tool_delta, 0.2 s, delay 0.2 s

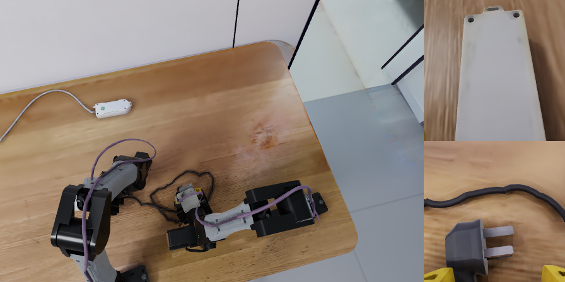R -78 904 157, -30 58 76, 91 -7 41, 49. L -374 898 151, -81 57 -16, -14 8 99, 84. Camera 942, 0 93 37, 100 0 0

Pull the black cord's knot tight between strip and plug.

R489480517510500502501 L480502514498499500501
